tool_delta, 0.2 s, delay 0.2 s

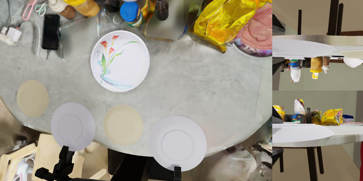R 37 703 -347, 0 17 99, 0 99 -17, 47. L -463 704 -299, 16 18 97, 3 -98 17, 47. Camera 712, -19 98 -4, 98 19 0

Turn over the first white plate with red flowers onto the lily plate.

R500500500500500500499 L500500500500501500455
